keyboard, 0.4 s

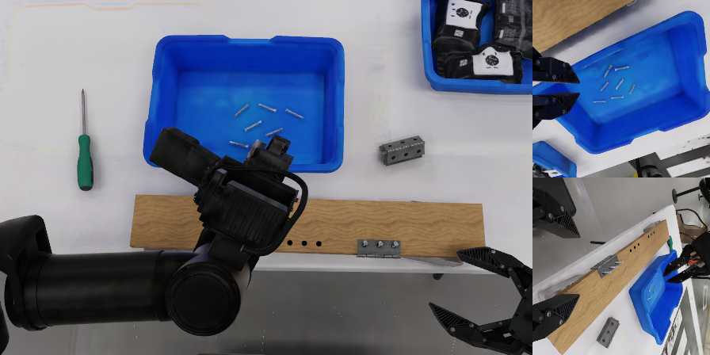R 212 766 81, -69 57 44, 54 0 84, 80. L -26 737 266, 11 83 54, 44 -53 72, 13. Camera 854, -5 95 30, 100 5 0

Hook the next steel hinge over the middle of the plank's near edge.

R> x1 L> a19 f8 w25 k11 q11 l5
